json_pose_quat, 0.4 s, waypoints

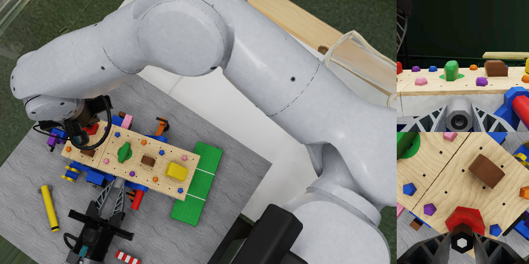R 456 -50 274, -2 -1 -100, 61 79 -2, 16. L 334 19 224, 25 -97 1, -97 -25 0, 20. Camera 124 22 1240, 13 -19 -97, -83 -56 0
{"right": {"position": [0.456, -0.050, 0.274], "rotation": [0.007, -0.321, -0.947, 0.009], "gripper": 0.016}, "left": {"position": [0.334, 0.019, 0.224], "rotation": [0.436, 0.554, -0.431, 0.562], "gripper": 0.020}}

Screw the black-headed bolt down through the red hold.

{"right": {"position": [0.457, -0.052, 0.271], "rotation": [0.003, -0.582, -0.813, 0.008], "gripper": 0.000}, "left": {"rotation": [0.437, 0.554, -0.432, 0.562], "gripper": 0.000}}
